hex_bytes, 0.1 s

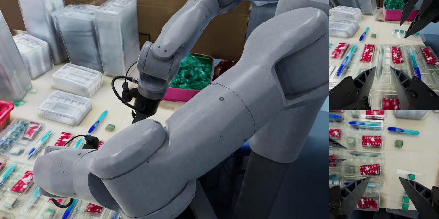R -62 683 712, -22 97 5, 22 0 97, 71. L -158 717 598, 16 72 68, 98 -2 -21, 35. Camera 759, 1 65 76, 100 -2 0

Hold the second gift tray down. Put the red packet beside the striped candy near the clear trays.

7FC7C581D8068027F714F7E98027F77FD7FC8228F0
